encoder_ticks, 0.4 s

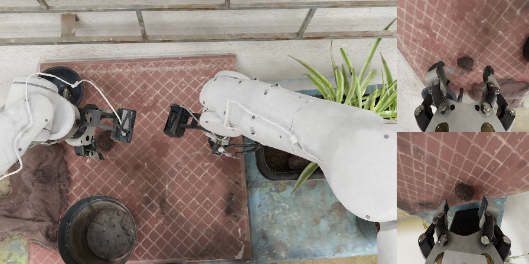R joints 16 -94 -60 -67 23 -16 41, 442 -58 61, 0 0 -100, 96 -29 0, 74. L joints 24 -45 -12 -80 60 -57 -32, 445 217 85, 4 -28 -96, -98 16 -9, 82. Camera 222 1 935, 26 -1 -97, -2 -100 0
2228,974,1362,1291,2312,1867,2520,74,2324,1537,1910,1136,2729,1398,1681,82

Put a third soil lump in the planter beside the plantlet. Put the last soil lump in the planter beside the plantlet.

2224,979,1371,1294,2308,1868,2525,75,2288,1515,1981,1185,2788,1396,1776,82
